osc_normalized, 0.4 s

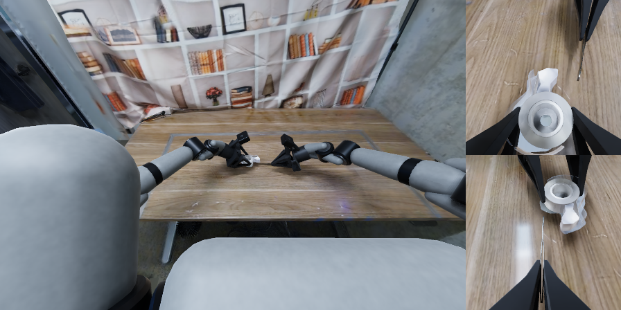R 510 -107 54, 6 82 -57, 100 -7 0, 4. L 542 1 45, 12 -80 -58, -99 -16 0, 47. Base. Camera 65 58 560, 70 1 -71, 0 -100 0

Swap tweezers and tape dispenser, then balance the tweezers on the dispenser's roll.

[0.044, 0.085, 0.001, -0.003, 0.005, -0.037, 1.00, -0.019, -0.075, -0.038, -0.001, -0.007, -0.051, 0.95, 0.000, 0.000, 0.000]
